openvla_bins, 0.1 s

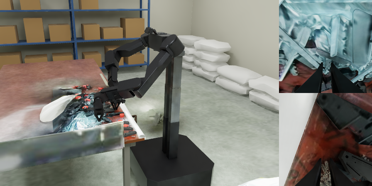R -191 124 1939, -5 96 29, -72 17 -68, 15. L -286 190 1746, -2 91 42, -19 -42 89, 15. Base. Camera 796, 0 -94 -34

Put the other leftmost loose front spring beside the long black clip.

128 128 128 128 128 128 38 128 128 127 128 128 128 38 128 128 128
